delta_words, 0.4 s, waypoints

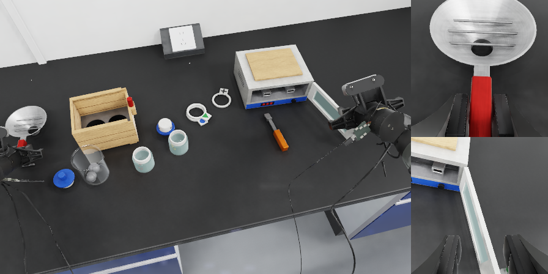R 362 601 501, 1 63 78, 93 -30 22, 33. L -502 732 461, -12 62 77, 99 0 16, 16. Camera 778, 0 82 57, 100 0 0

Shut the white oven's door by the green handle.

R right 105 down 54 near 5 tipnear 19 ccw 15 tipleft 10 open 1 L down 1 tipaway 0 close 16
